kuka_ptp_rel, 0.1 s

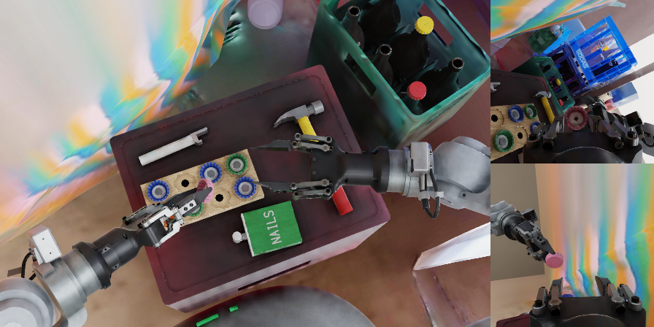R joints -5 1 -66 116 61 35 -28, 359 -129 511, 40 91 -4, 92 -40 5, 50. L joints 52 -32 -1 -131 -115 31 -10, 347 -34 526, 30 -91 -29, -38 -39 84, 36. Camera 136 -25 1389, 25 -10 -96, -36 -93 0

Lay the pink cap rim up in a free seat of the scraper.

R: PTP_REL {A1 0.10, A2 -2.64, A3 0.17, A4 3.03, A5 1.12, A6 -5.32, A7 3.30}
R: GRIP(50.4)
L: PTP_REL {A1 -5.76, A2 -1.27, A3 3.28, A4 0.31, A5 1.21, A6 4.34, A7 -3.71}
L: GRIP(0.0)
